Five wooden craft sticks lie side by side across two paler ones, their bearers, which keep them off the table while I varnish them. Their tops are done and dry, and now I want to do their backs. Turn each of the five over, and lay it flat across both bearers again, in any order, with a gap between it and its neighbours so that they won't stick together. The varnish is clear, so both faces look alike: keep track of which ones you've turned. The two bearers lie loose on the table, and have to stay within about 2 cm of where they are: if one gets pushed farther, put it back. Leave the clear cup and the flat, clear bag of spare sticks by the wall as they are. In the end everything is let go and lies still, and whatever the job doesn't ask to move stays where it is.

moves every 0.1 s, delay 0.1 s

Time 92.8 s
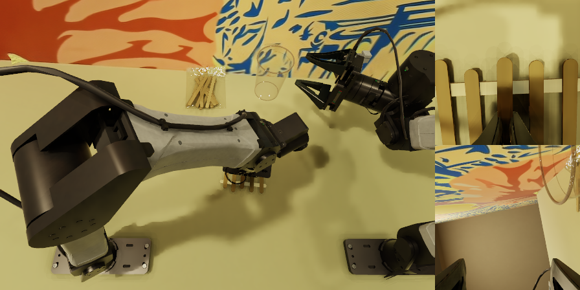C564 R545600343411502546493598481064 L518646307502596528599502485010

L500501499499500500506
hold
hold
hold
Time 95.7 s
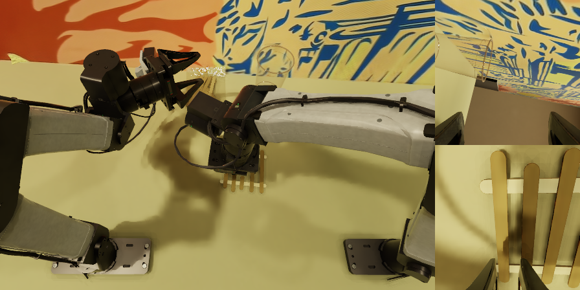C564 R508641301493600500599507487019 L492603346585507553495402521064

R512509496501499494500 L502496494
R512509496501499494500 L502496495
R512509496501499494500 L502496495
R512509496501499494500 L502496495
R511509496501499494500 L502496495
R511509496501499494500 L502496495
R509508497501499496500 L502496495
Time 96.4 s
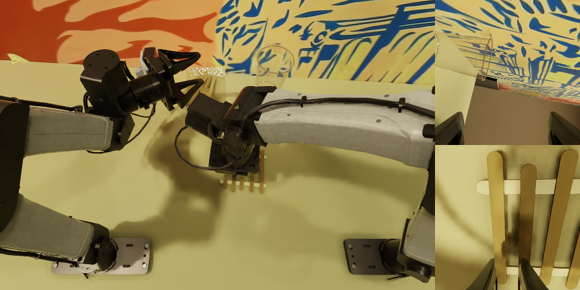C564 R508642301494600500599506488019 L492602345585507552495402521064

R509507497500499496500 L501497496
R509506497500499496500 L501497497
R507505498500499497500 L501496498
R507505498500499497500 L500496499
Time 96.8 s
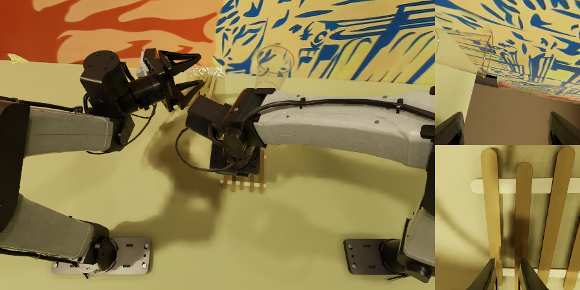C564 R509642300495600500599505488019 L493603345586507551495402521064

R507505498500500497500 L500496499
R507505498500500497500 L500496499
R507505498500500497500 L500496499
R507505498500500497500 L500496499
R507505498500500497500 L500496499
R506504498501500497500 L500496499
R504502499 L500496499
R502501500 L500496499
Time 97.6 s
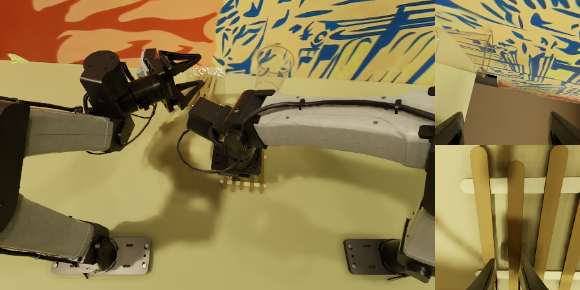C564 R510643300497600500599503488019 L493603344586507550495402521064

L500496499
L500496499
L500496499
L500497499
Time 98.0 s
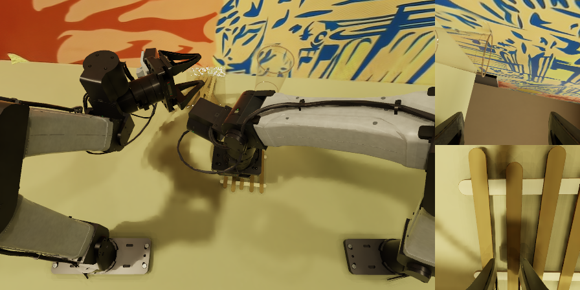C564 R510644300497600501599503489019 L493602344586506551495402521064

hold
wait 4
R500502499499500499500
R501505499
R501508499499500498500
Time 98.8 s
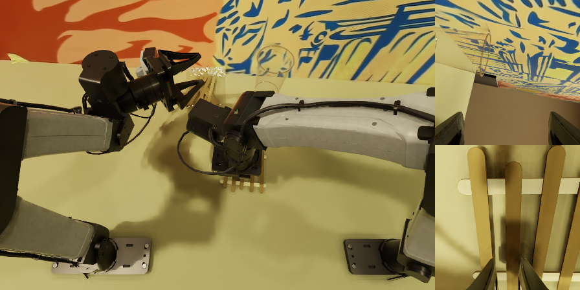C564 R510644300498600501599502489019 L493602344586506551495402520064

R502509499498500498500
R502509498498500498500
R502509498498500498500
R501506499
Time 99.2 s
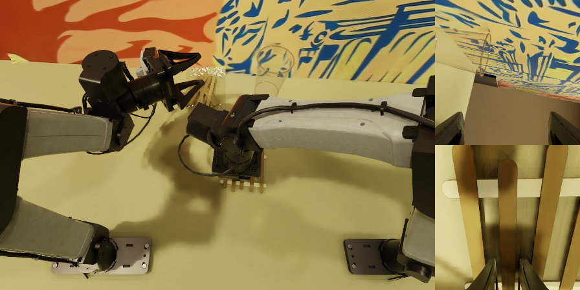C564 R511646299500600500599500489019 L493602344586506551495402520064

R501506499
R501506499
R501506499
R501506499
R501506499
R501506499
R501506499
R501506499499500499489
R501506499499500499489
R502506499
